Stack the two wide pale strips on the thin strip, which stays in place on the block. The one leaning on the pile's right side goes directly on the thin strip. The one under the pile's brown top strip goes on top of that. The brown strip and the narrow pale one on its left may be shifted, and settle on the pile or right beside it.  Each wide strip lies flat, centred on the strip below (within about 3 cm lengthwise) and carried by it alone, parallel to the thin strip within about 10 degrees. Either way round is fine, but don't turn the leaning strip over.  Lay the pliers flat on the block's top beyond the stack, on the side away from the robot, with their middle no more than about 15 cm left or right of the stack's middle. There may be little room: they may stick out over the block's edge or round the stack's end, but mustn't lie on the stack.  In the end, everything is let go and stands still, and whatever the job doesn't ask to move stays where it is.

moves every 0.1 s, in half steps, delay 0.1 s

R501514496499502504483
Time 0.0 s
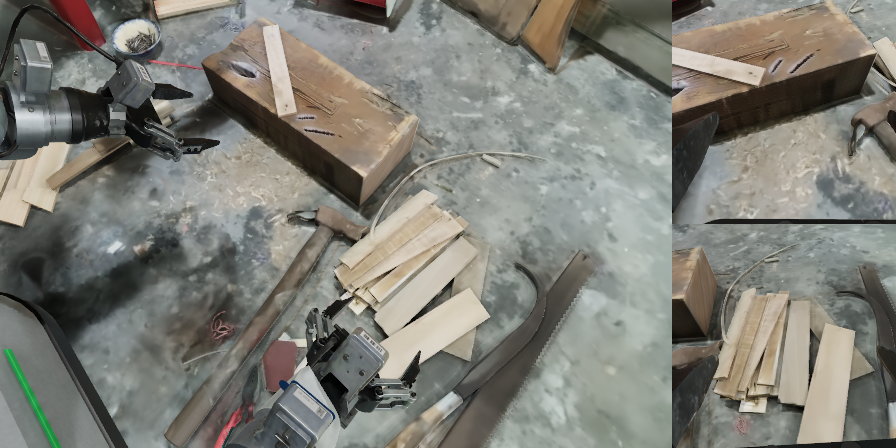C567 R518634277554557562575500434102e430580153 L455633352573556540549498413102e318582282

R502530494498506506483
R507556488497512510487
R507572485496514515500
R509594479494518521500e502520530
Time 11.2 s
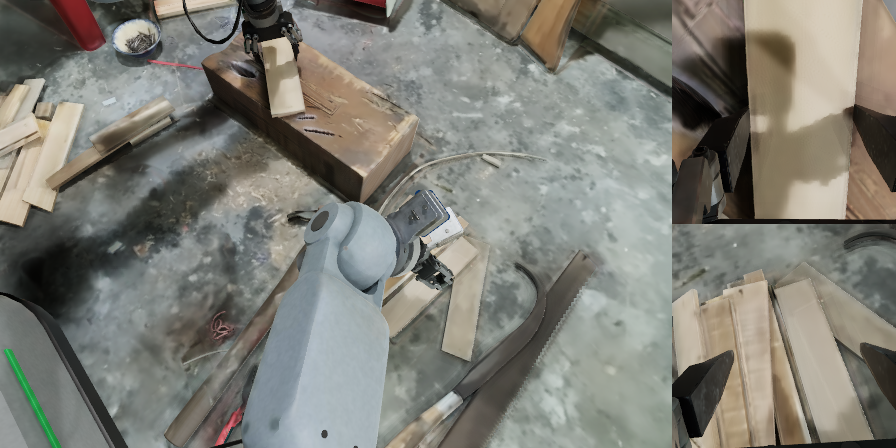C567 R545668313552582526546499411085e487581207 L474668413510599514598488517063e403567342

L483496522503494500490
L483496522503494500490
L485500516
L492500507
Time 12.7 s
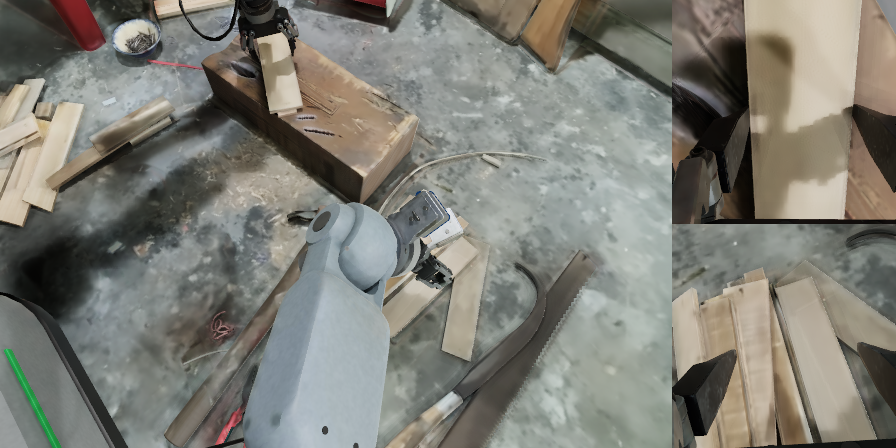C567 R545670314551582526546500411077e487581208 L472668415509598515597488519073e402567343

R519564508 L500500500500500500509
R513558503 L498484499
R511546493 L498468496
R503528500 L502446481
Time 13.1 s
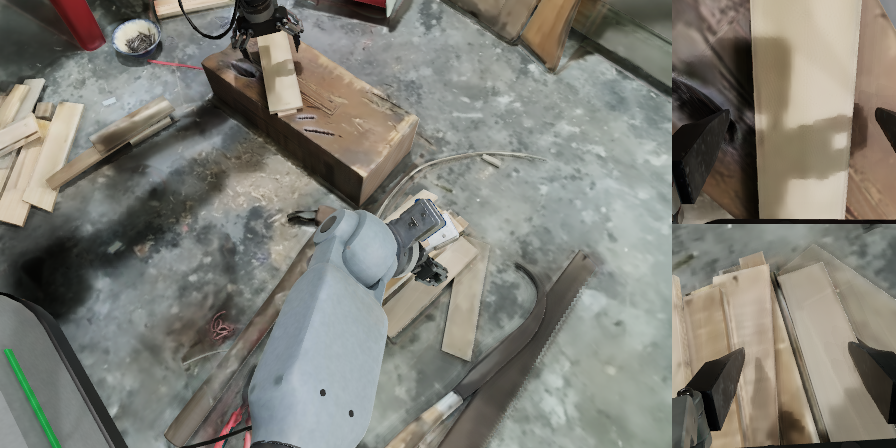C567 R547681316552582526546499411071e485582216 L471666415508599515598489519090e400568343

R497516510 L507434462e444530497
R492504519 L517432432503502492500e436540485
R494500518 L518434415505504494500
R492500517 L524452389503504492500
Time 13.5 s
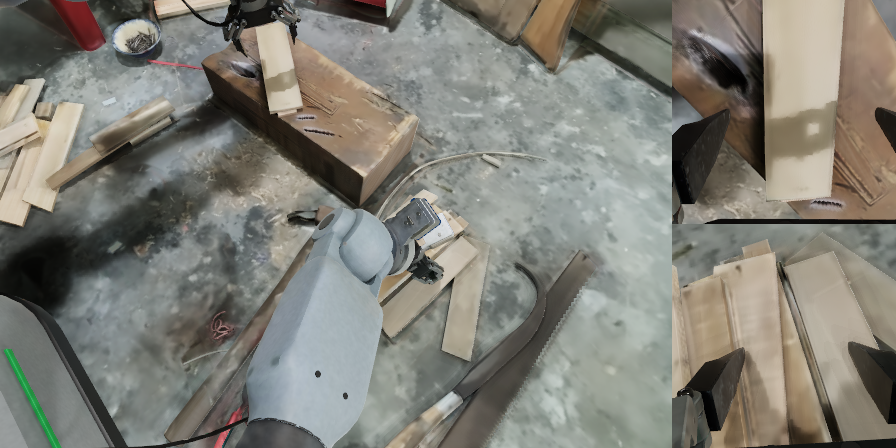C567 R546684318551582525545499411071e483582220 L471654405509598515597488520090e390574341

R492500517 L526460389505502491500
R491500518 L525480380503502490500
R492500517 L521492382502502491500e461528469
R493500515 L516500396502504494500e466518481
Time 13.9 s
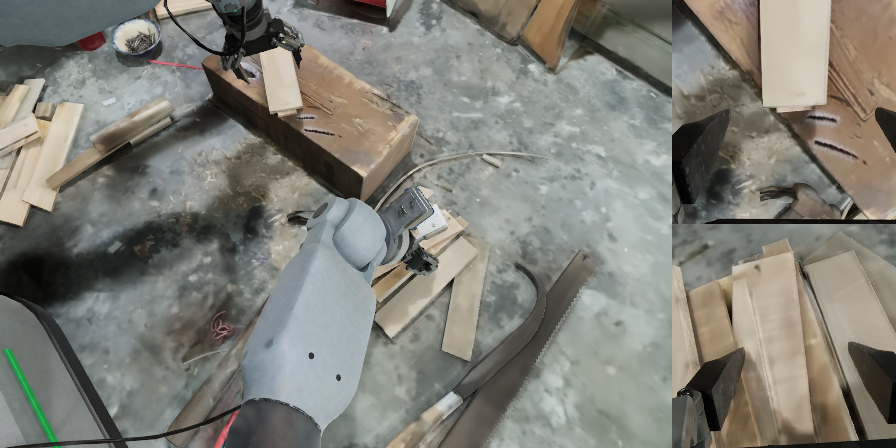C567 R544684322552582526545499411071e482582223 L475648383515597517596482520090e382583333

R493500515e506492518 L514500414504504495500
R497500508e509490512 L510500439
L509502453
L506500479e493494512
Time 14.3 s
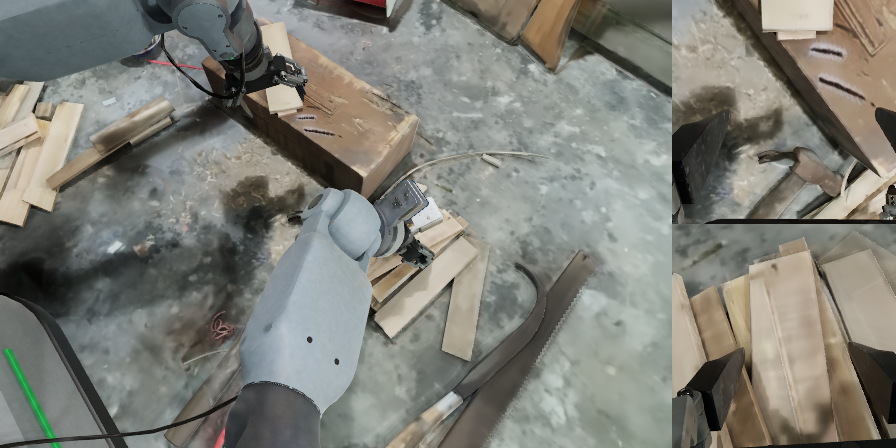C567 R543684325552582526545499411071e483581226 L477648368517597518596479519090e378586329

R502502497 L503500492e492490517
R502500497 L501496506
L503496502
hold
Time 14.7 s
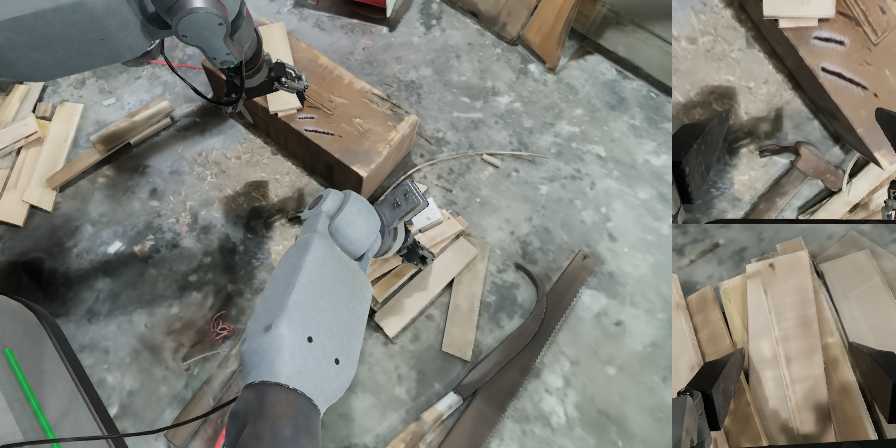C567 R543684324552582525545499411071e483581226 L478649366517597518596479519090e377585330

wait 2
R500506500500498500500
R500514500500496500500
R501512498
R498506499
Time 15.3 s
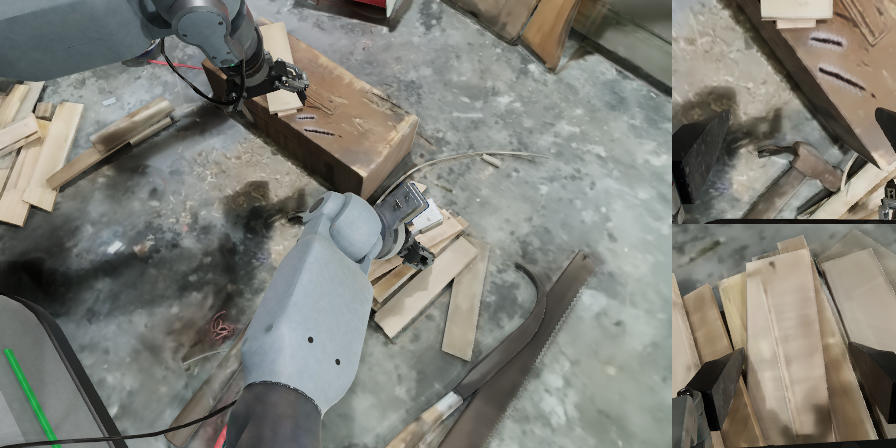C567 R543685324552582526547499411071e483581226 L478648366518597518596479518090e377585330

R486500492
R475500480
R463504469
R460506466
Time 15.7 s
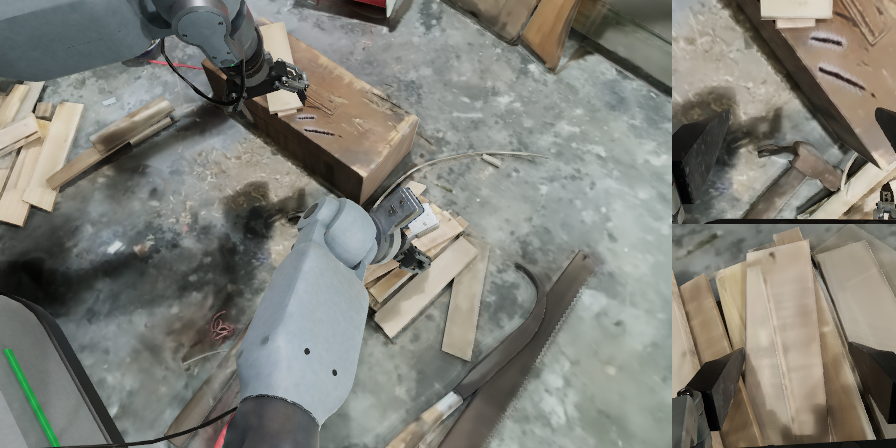C567 R541685322552581526547499412071e483582223 L478648366518597518596479518090e377585330

R459504468
R458504467
R458504467
R458504467
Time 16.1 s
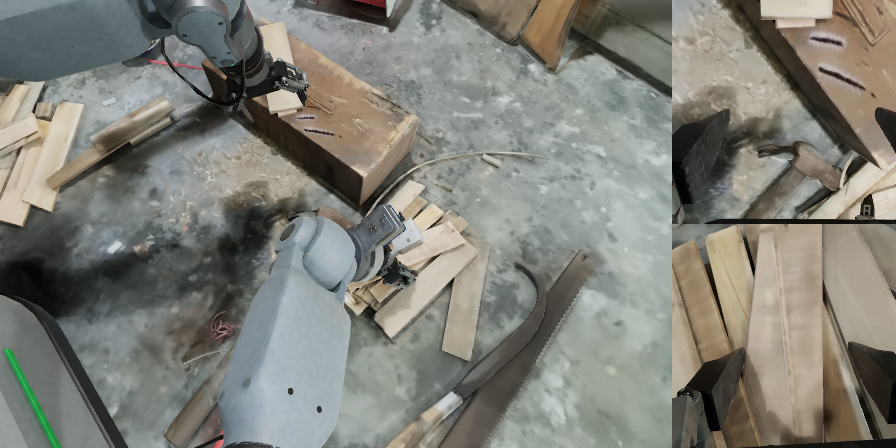C567 R534685315552581526547499411071e482584214 L478648366518597518596479518090e377585330

R459504465
R460504464
R462504468
R467504471
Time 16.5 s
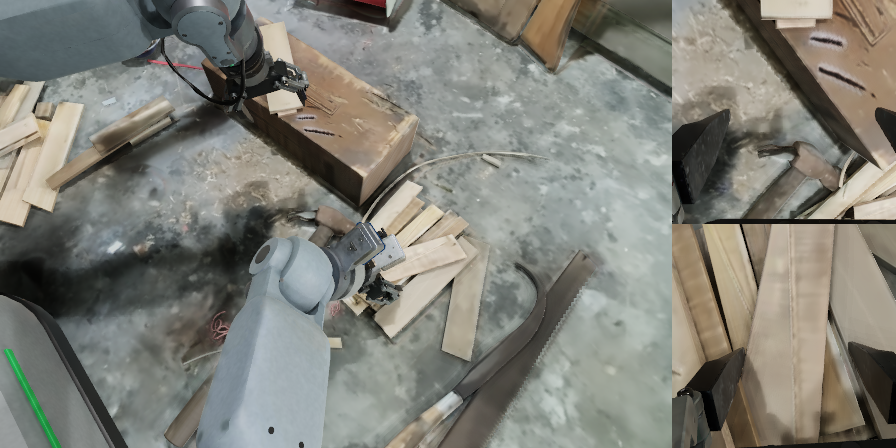C567 R527685309552581526547499412071e481585206 L478648366518597518596479518090e377585330

R480504484
R491504493
R497504498
R498504496
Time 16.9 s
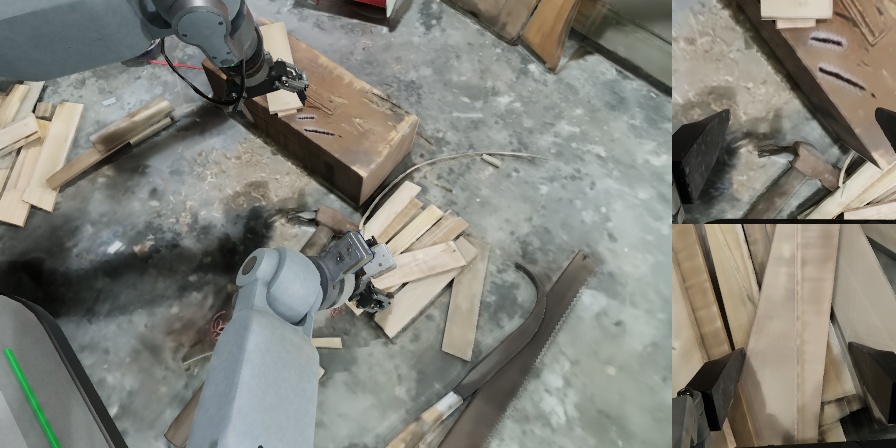C567 R524685307551582526547499412071e480586203 L478648366518597518596479518090e377585330

R497502498
R497502498
R497502498
R500502497
hold
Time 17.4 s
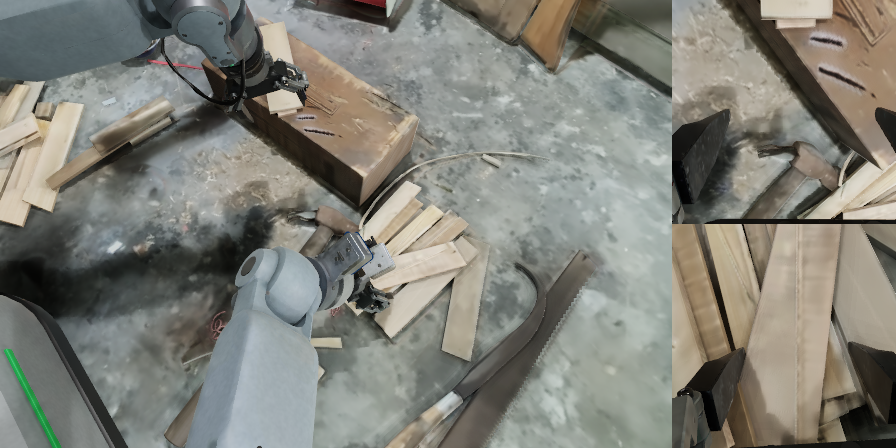C567 R524685306551582526547499412071e479586203 L478648366518597518596479518090e377585330

R497502498500508500500
R495500496500518500500
R490502500499526502500
R490500500499530502500
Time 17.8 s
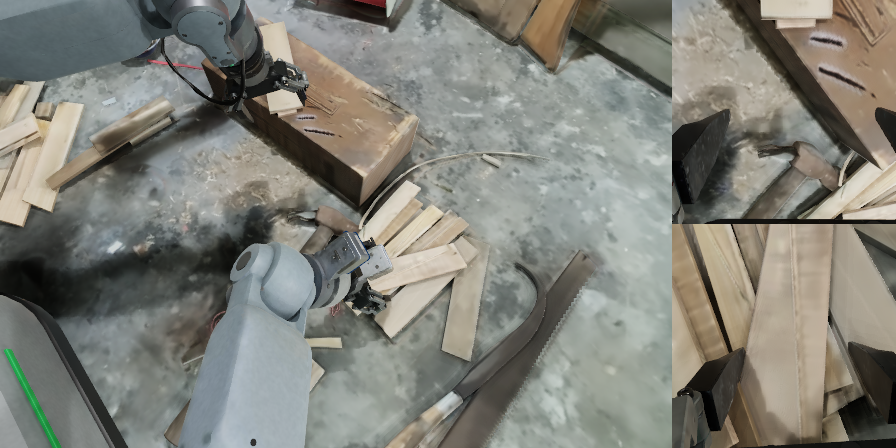C567 R523686305554582521539498408071e477587205 L478648366518597518596479518090e377585330

R492500501502526501500
R493500502502520501500
R497502500500510500500
R499500504
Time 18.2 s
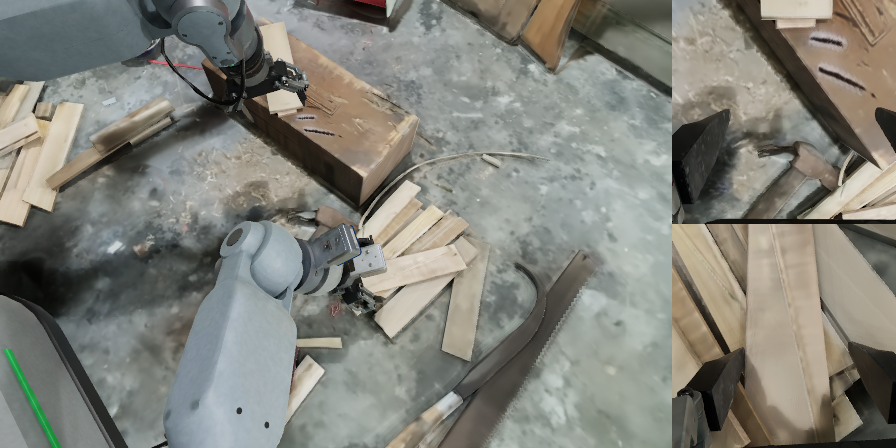C567 R522686305556582513524498403071e473589210 L478648366518597518596479518090e377585330

hold
R499498504
R499498504
R500498503
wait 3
R500498503500500500460
R500498503500500500460
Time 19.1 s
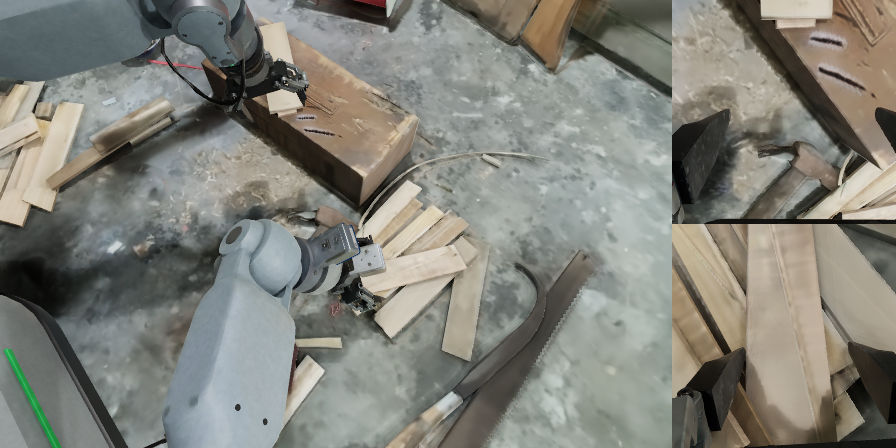C567 R522686305556582512524498403066e473589211 L478648366518597518596479518090e377585330

R500500500500500500460
R502500497500500500460
R502500497500500500460
R501500498500500500460
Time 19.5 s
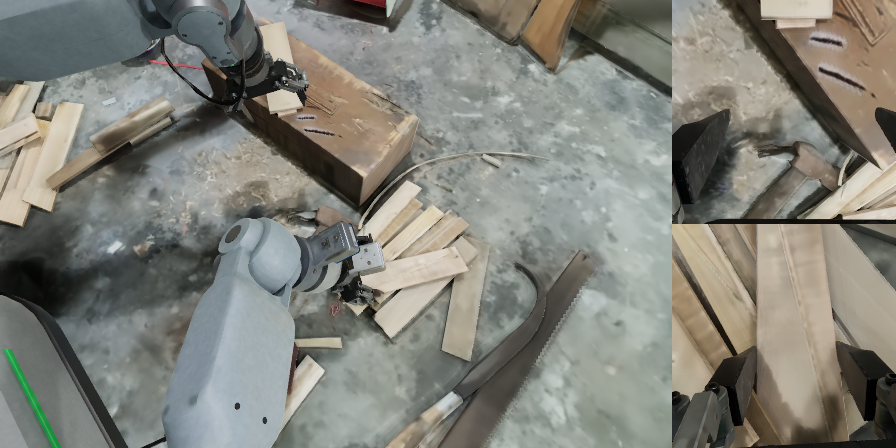C567 R522686305556582512524498403053e473589211 L478648366518597518596479518090e377585330

hold
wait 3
R502498494500494500490
R507498488500490500490
R512496481500486500490
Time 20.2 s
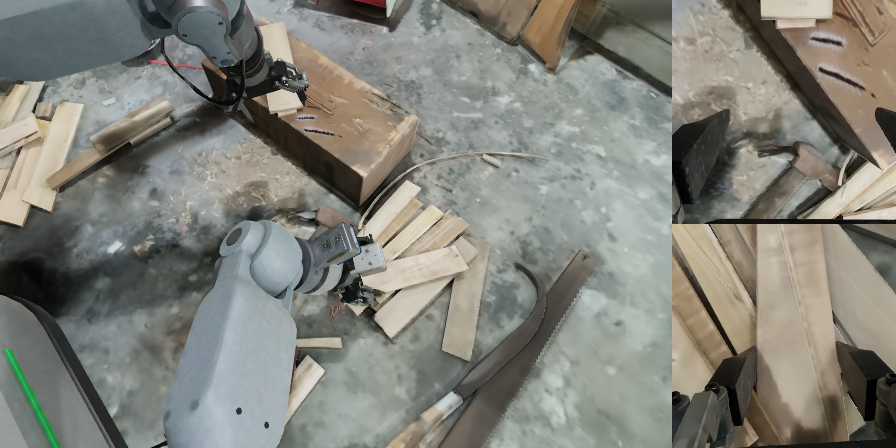C567 R522685305556582514526499404053e474589209 L478648366518597518596479518090e377585330

R509494482500482500490
R510488480500478500490
R510486477500476500490
R508460481500476497490
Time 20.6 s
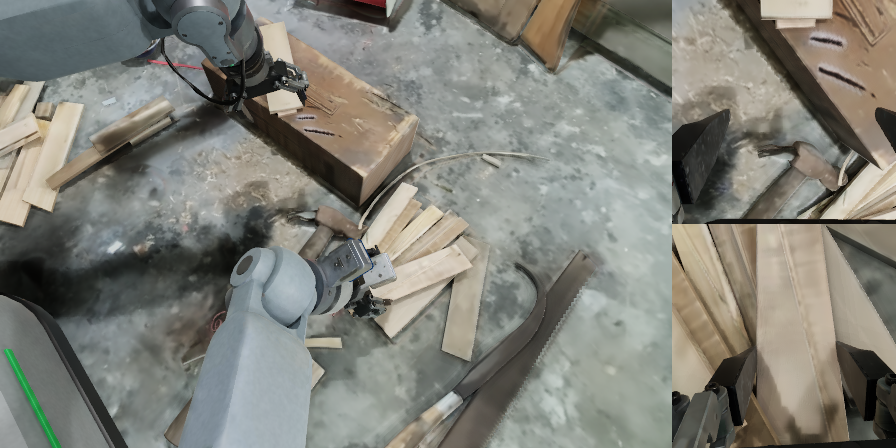C567 R525684301553582521539499408053e479586200 L478648366518597518596479518090e377585330

R503438487500474497490
R491404508501474498490
R486382522500476497490
R466390550501464493490
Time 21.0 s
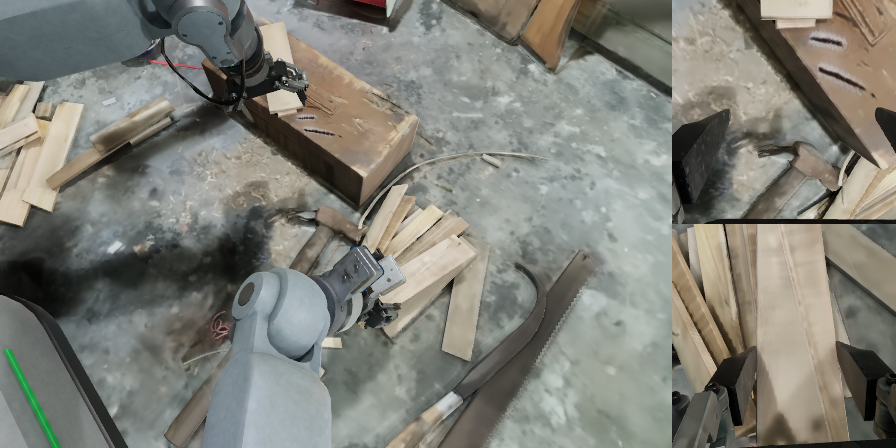C567 R524671298549582528554496416053e486580190 L478648366518597518596479518090e377585330

R449412564502452491490
R438448563499446492490
R438468563497446490490
R439482561496448492490
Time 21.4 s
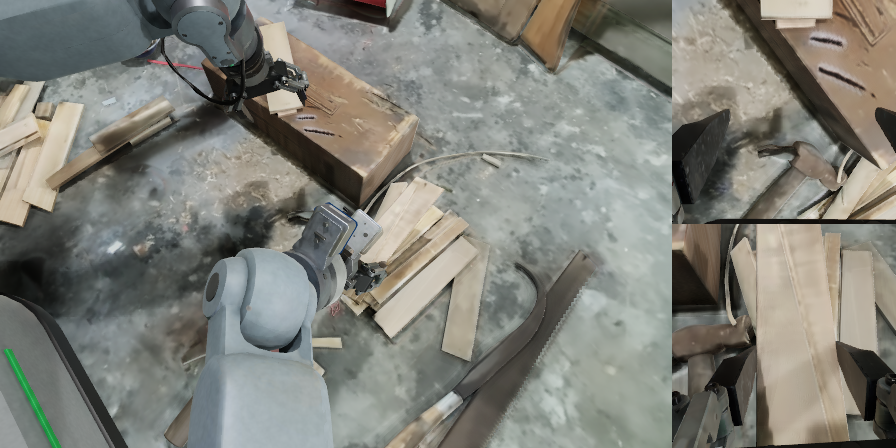C567 R514656310542580544579493439053e493574188 L478648366518597518596479518090e377585330

R439488561496448492490
R443490562496446489490
R441494563496446489490e546458554
R443494562497448490490e549452564
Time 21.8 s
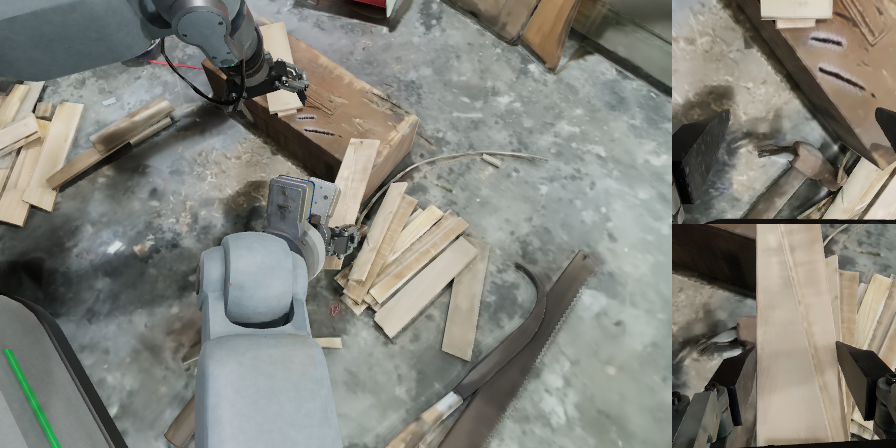C567 R500654322527579555595486473053e499569194 L478648366518597518596479518090e377585330

R445492564497448488490
R448490563496450489490
R445488564496452492490
R466474560498470493490e524456573
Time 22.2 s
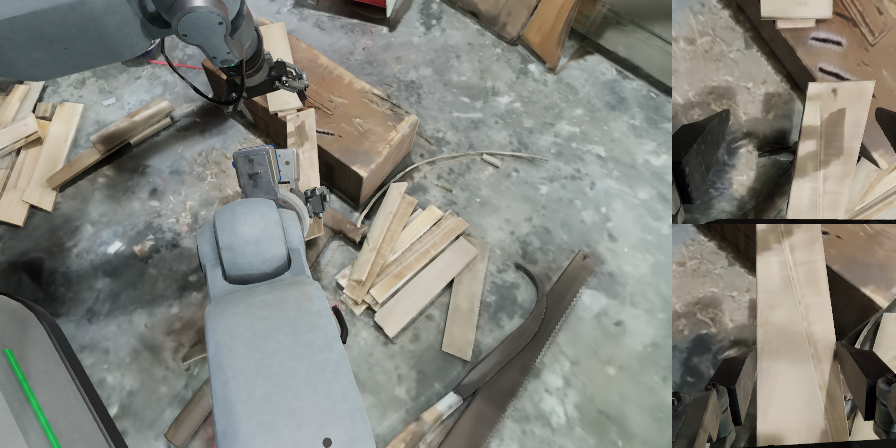C567 R486653334510579560598481509053e507561207 L478648366518597518596479518090e377585330

R478466554499484494490e519460566
R488466544501492496490
R494472531
R498486516
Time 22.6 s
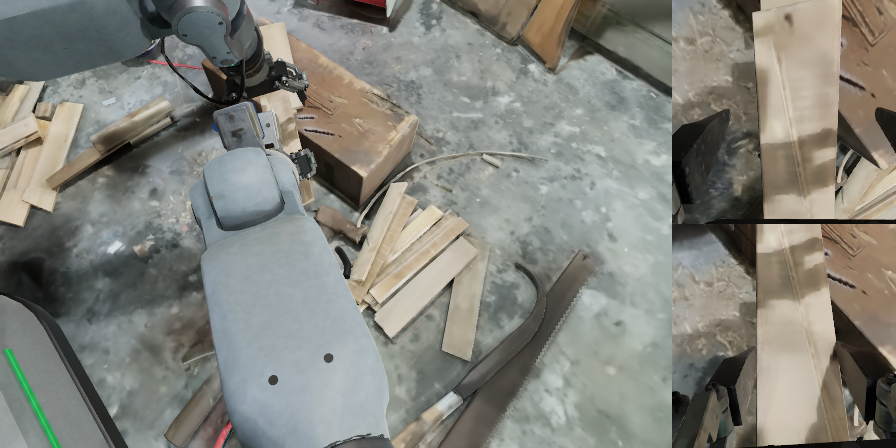C567 R481648343505580560595479521053e510555218 L478648366518597518596479518090e377585330

R501492511e506486515
R502498504e507486511
R505498504
R503498502
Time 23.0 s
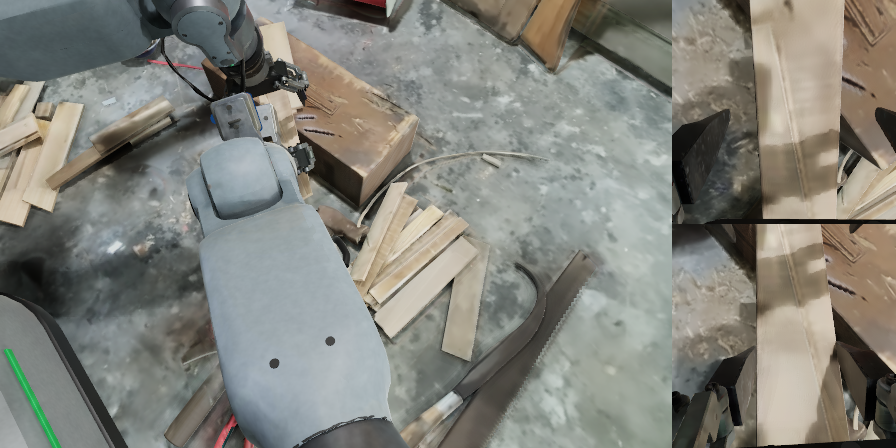C567 R481646344505580560596479521053e510553220 L478648366518597518596479518090e377585330

R502498504
R502498504
hold
hold
hold
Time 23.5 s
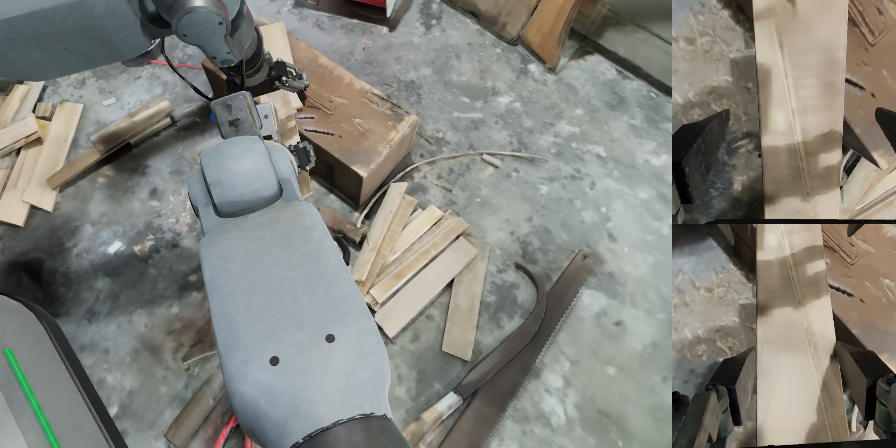C567 R481646345505580560595478521053e510553220 L478648366518597518596479518090e377585330

hold
hold
L500500500500500500460
L500498500500500500460
L500498500500500500460
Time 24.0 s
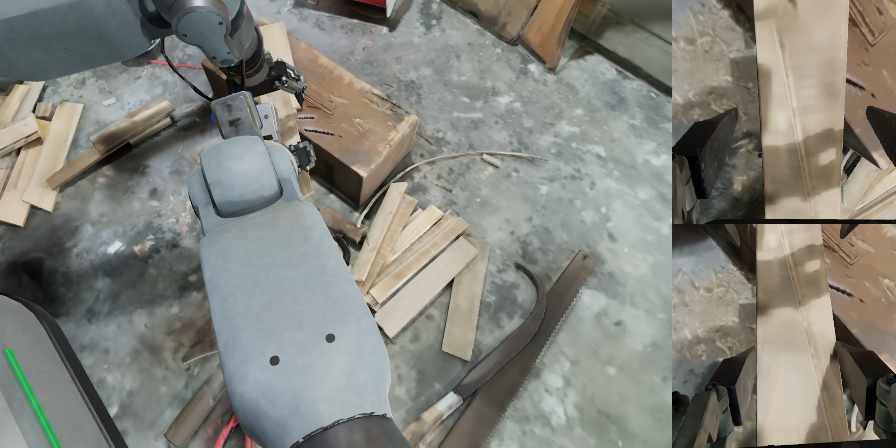C567 R481646345505580560595478521053e510553220 L478648366518597518596479518071e377585331

L500498500500500500460e495492513
L500498500500500500460e495492513
L500498500500500500460
L501498498500500500460
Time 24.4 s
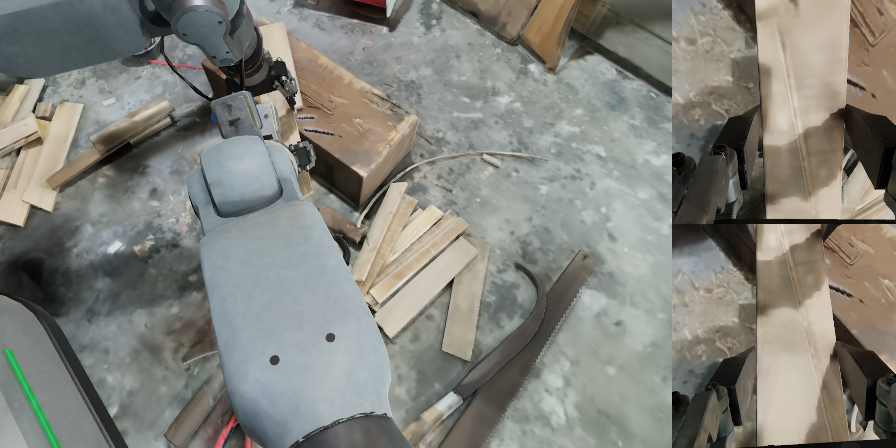C567 R481646345505580560595478520053e510553220 L478648366518597518596479518051e377584332

hold
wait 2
R500500497500500500533
R500500497500500500533
R501500498500500500529
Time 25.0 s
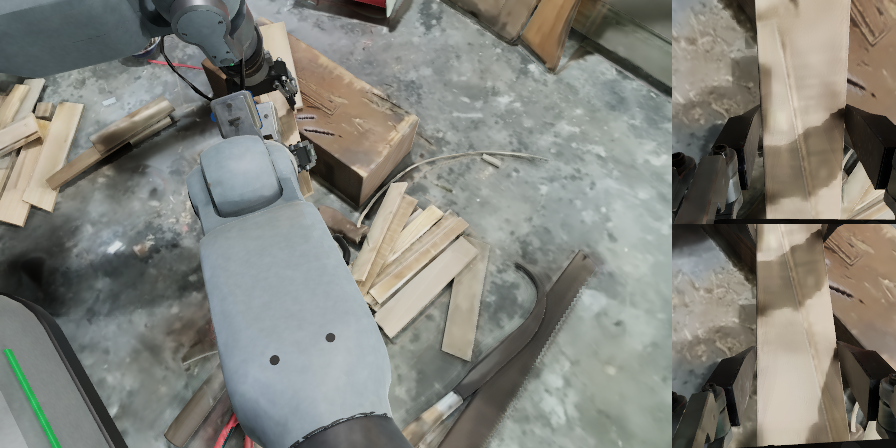C567 R481646345505580560595478520065e510553220 L478648366518597518596479518051e377584332

R501502498500500500511
hold
hold
hold
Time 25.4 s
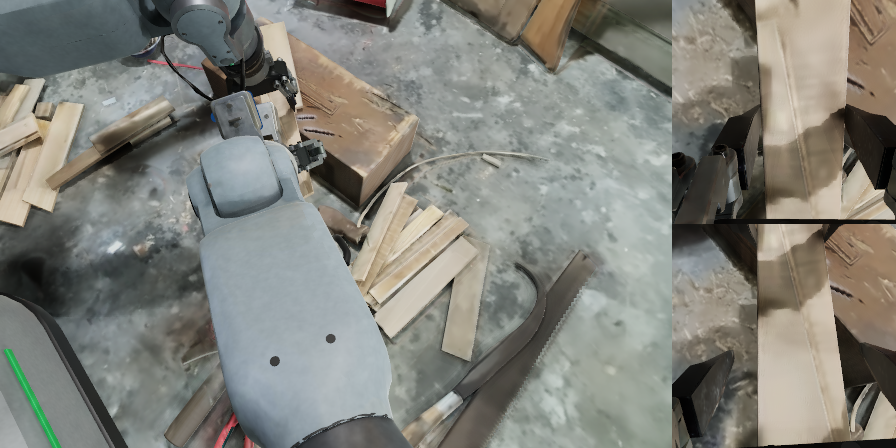C567 R481646345505580560595478520084e511553219 L478648366518597518596479518051e377584332

hold
R499486489
R499472479
R503462454504510501500
R507456437509518502500e521474440 Le491486524
R511476405511530506500e514482414 L498502519e488480534
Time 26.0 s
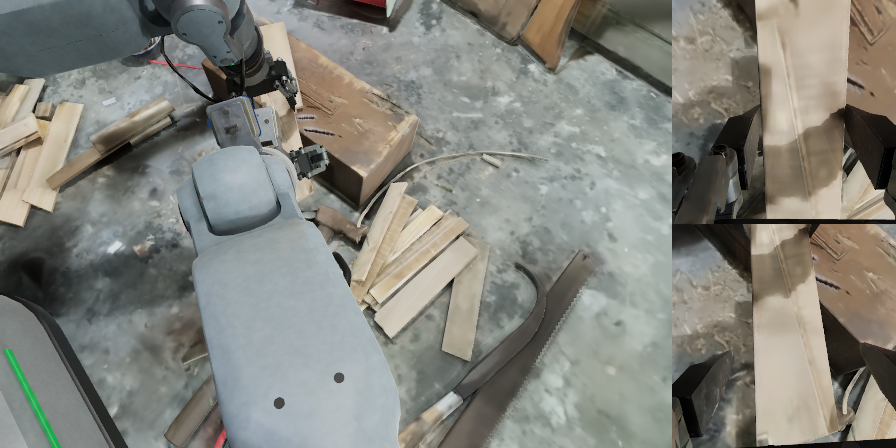C567 R483641338509579561596478515084e512552212 L478648366518597518596479519051e377584333

R523484393512538504500 L495502539501502498490
R538494387511538509500 L491506564
R544488395511536509500 L487508584
R568482403511536506500 L485508610498498499490
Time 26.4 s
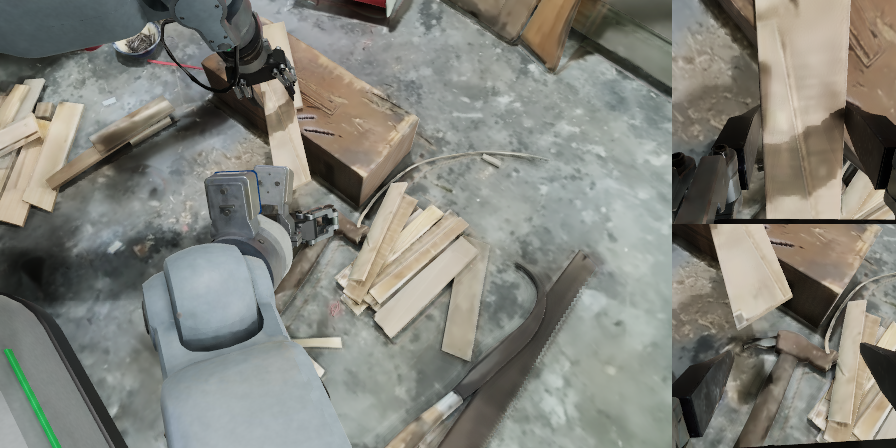C567 R491638317522574564597481488084e512549192 L477649375519597518596478517051e375580338

R566482407511532506500 L485508620497500498490e503460548
R573482407512532504500 L480510626e509458547
R574482406511534506500e470474405 L479510631498498499490
R574482406511534506500e468474411 L482512623497498498490
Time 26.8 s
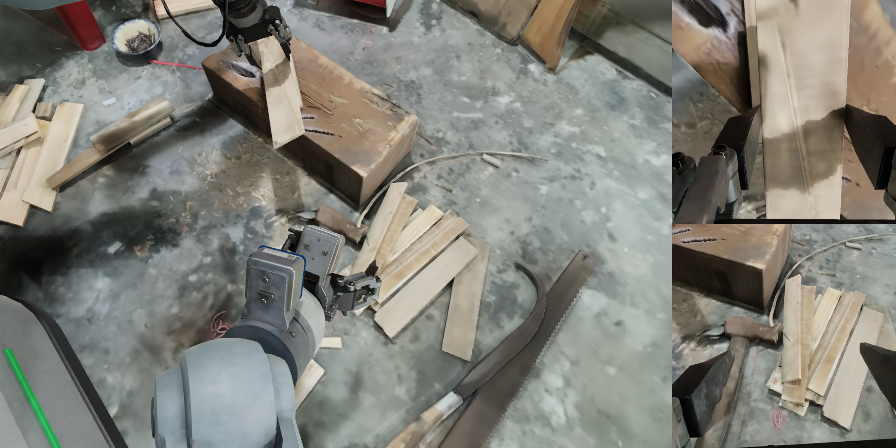C567 R506634298535570563592487463084e509544173 L475650398521596517596477516051e377573346

R576480407511534506500 L477512630497498498490
R574482408509534505500 L480530609
R574482408510534503500 L481550589
R565484421510528503500 L489562540
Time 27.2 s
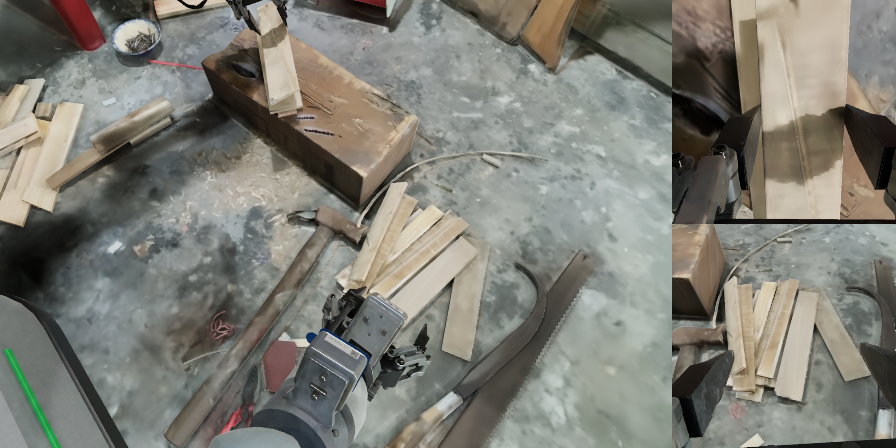C567 R522631279547566558581494441084e504537158 L472654421523596516596474515051e385566351

R556488429508524503500 L489558514
R539490454505516504500 L494542501
R525494469503512502500 L497526500
R511494489503506500500 L499508504
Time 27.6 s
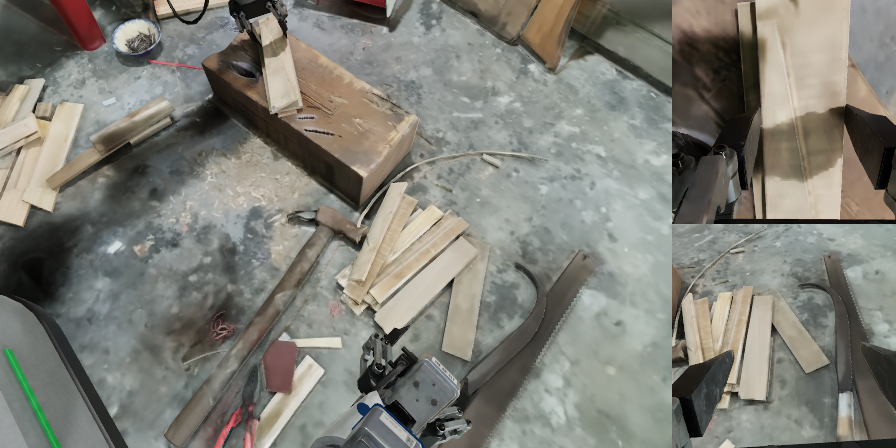C567 R532629267554565553571499429084e501530151 L471664423522596515596476516051e392563351

R504498495
hold
hold
hold
L500498503500500497518
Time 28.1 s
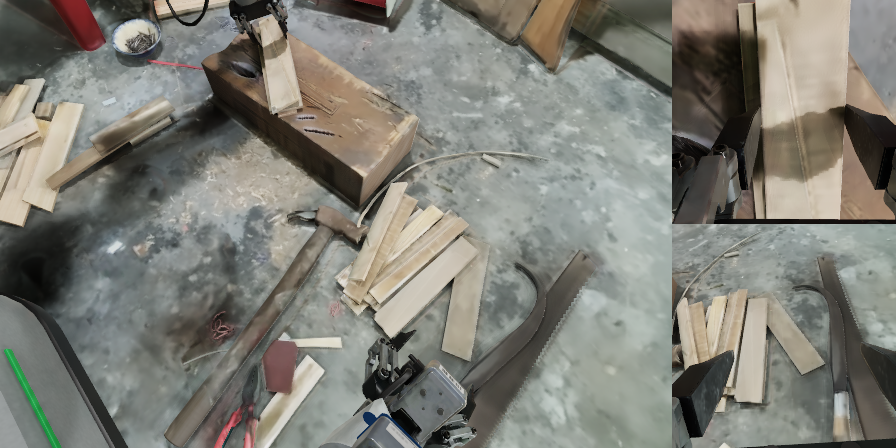C567 R533628266555564553570499428084e501530150 L471665424522596515596476516051e393563351

L500498503500500497518
L499500502500500500516
L501502498500500500506
hold
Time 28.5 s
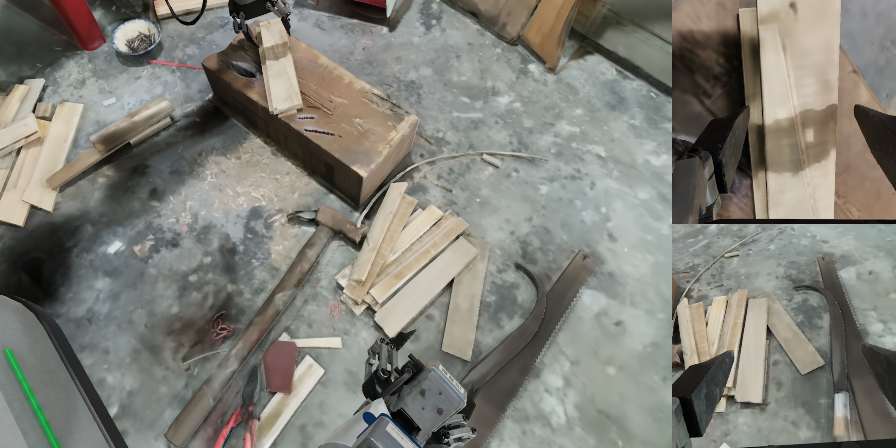C567 R533628266555564553570499428084e501530150 L471665424523596515595475516067e393563351

hold
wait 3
L495482496
L492462494
L485446468498502499500
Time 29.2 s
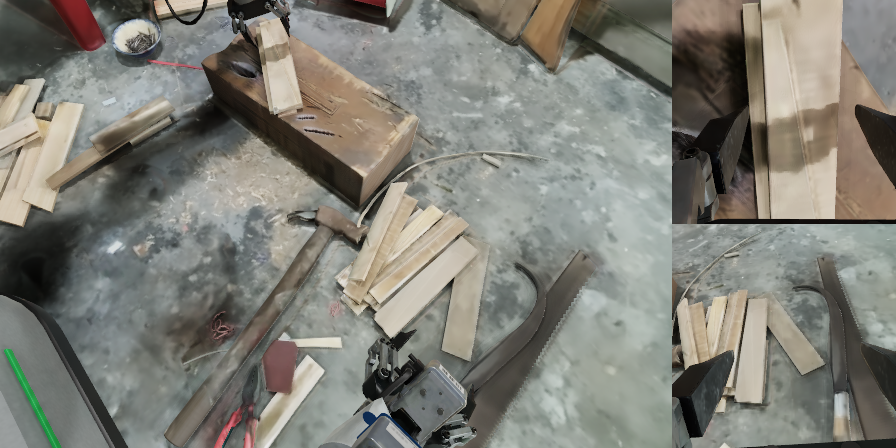C567 R533628266555564553570499428084e501530150 L470663423522596515596476517068e390564351

L481440440497506498500
L477450403497510498500
L479458384495512496500
L484472368495514496500
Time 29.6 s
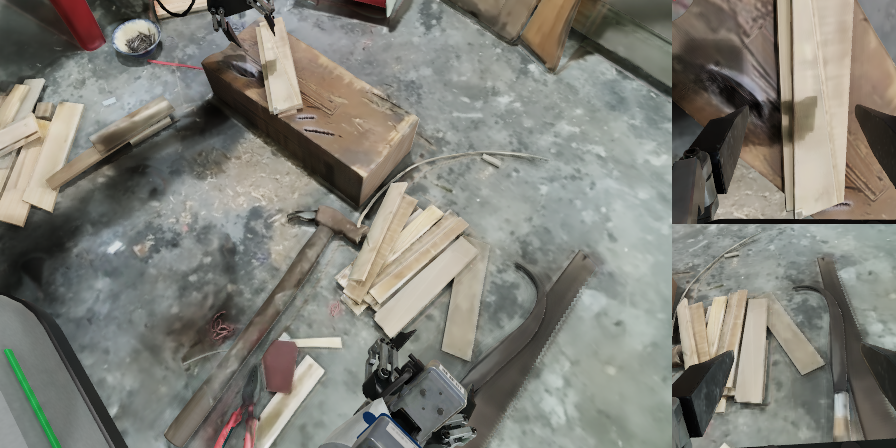C567 R533628266555564553570499428084e501530150 L464654410522597511596476515068e373569350

L487480368495512496500
L493492363494512498500
L497500365494514498500
L501504363494514498500e460510484
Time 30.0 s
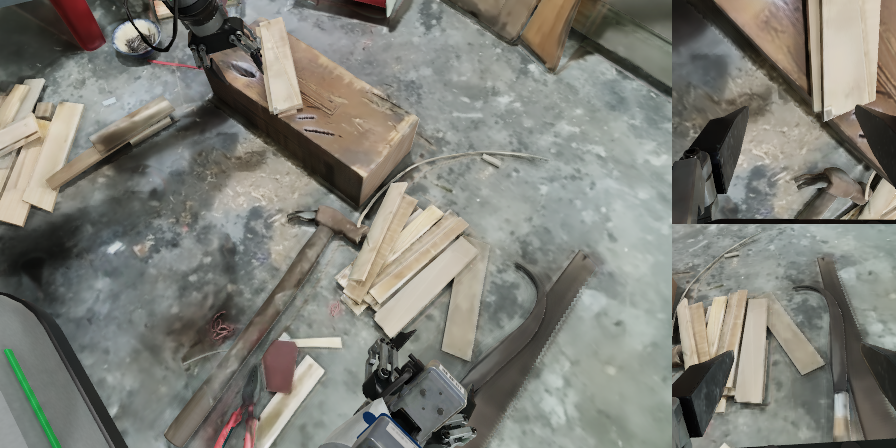C567 R533628266555564553570499428084e501530150 L462651384524597506596475509068e360574345

L501508363494512498500e467508484
L502510364494512498500
L502512364493512499500
L502512362493514499500
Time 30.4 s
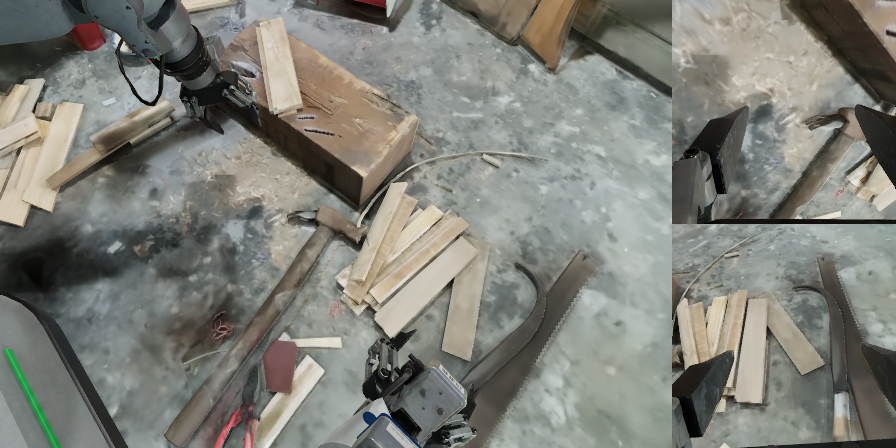C567 R533628266555564553570499428084e501530150 L462653358526597500597474503068e353577340

L503510363494514498500
L501512363493512499500e495512481
L502512362493512499500e499512482
L502510362493512499500
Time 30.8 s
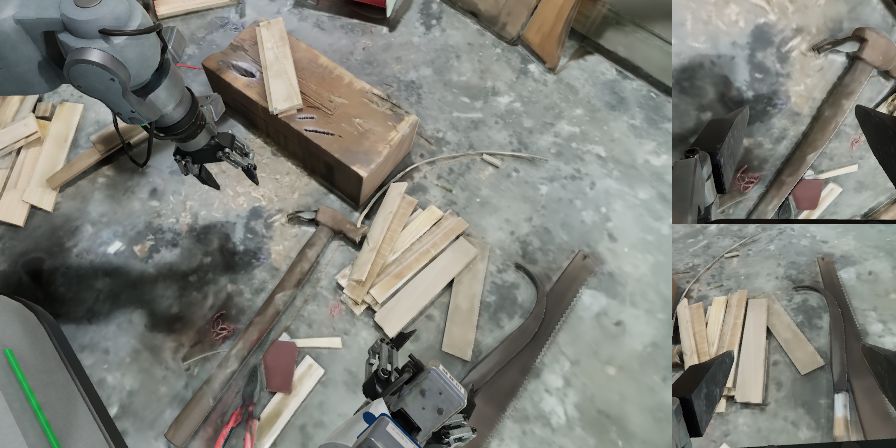C567 R533628266555564553570499428084e501530150 L462656332526596494597474497068e352581335

L502510359491512498500
L501510363491512498500
L499512365493512499500
L501514363494512498500
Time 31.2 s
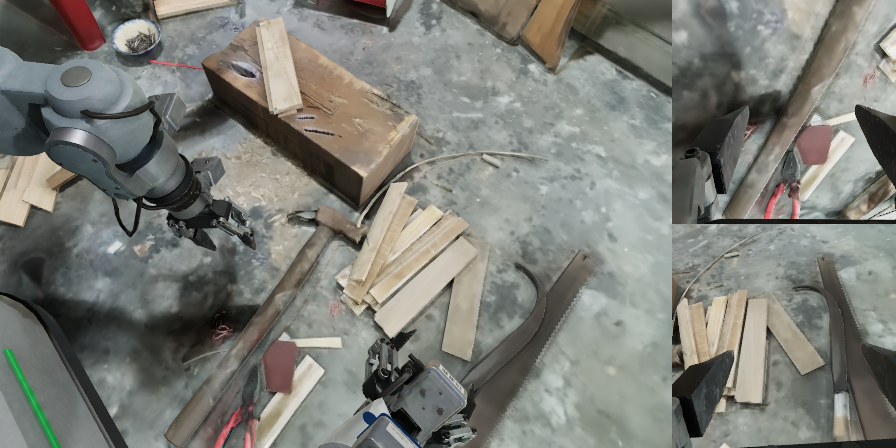C567 R533628266555564553570499428084e501530150 L463658306526596487596473491068e354585328

L499516362493512499500e518520468
L495526364491512498500e519518466
L496532372493512499500
L490552377493510502500
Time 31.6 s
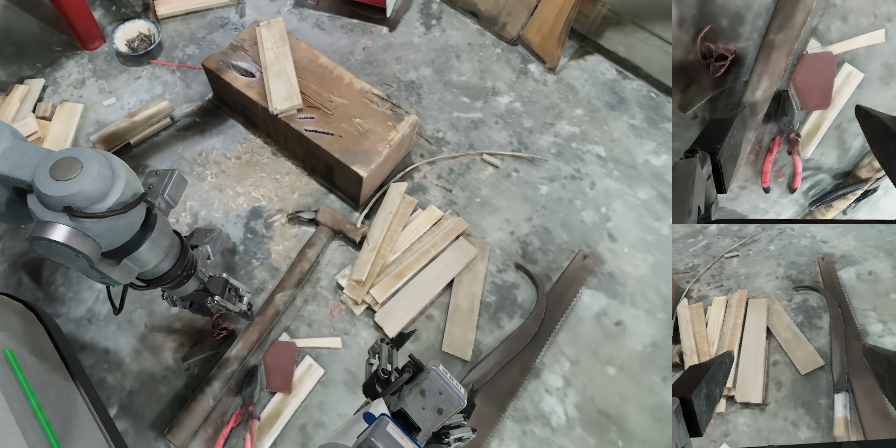C567 R533628266555564553570499428084e501530150 L463662279526595481594471484068e357590321

L490562380494510501500
L484566401494508501500
L484562414496508502500
L486548443499506502500
